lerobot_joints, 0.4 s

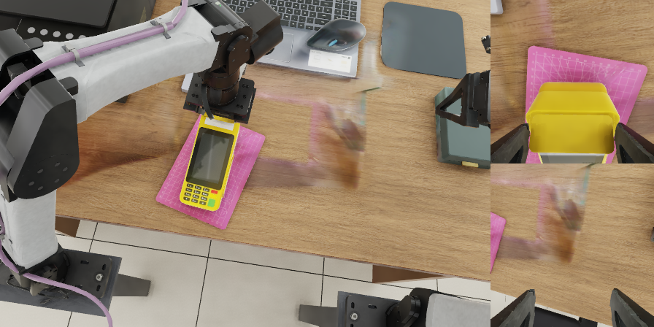R joints -7 84 89 -80 -18 -11, 298 -293 257, 28 27 -92, 15 -96 -24, 53. L joints -39 117 96 -67 -3 -34, 316 64 104, 6 1 -100, -8 -100 -2, 60. Camera -3 8 714, 35 -1 -94, 14 -99 6
{"right_j1.pos": -6.5, "right_j2.pos": 84.4, "right_j3.pos": 89.0, "right_j4.pos": -79.8, "right_j5.pos": -17.6, "right_j6.pos": -11.0, "right_grip.pos": 59, "left_j1.pos": -39.1, "left_j2.pos": 117.3, "left_j3.pos": 96.3, "left_j4.pos": -66.7, "left_j5.pos": -2.8, "left_j6.pos": -34.3, "left_grip.pos": 67}

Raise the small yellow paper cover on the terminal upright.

{"right_j1.pos": -6.5, "right_j2.pos": 84.4, "right_j3.pos": 89.0, "right_j4.pos": -79.8, "right_j5.pos": -17.6, "right_j6.pos": -11.0, "right_grip.pos": 60, "left_j1.pos": -39.1, "left_j2.pos": 117.3, "left_j3.pos": 96.5, "left_j4.pos": -66.6, "left_j5.pos": -3.1, "left_j6.pos": -34.4, "left_grip.pos": 82}
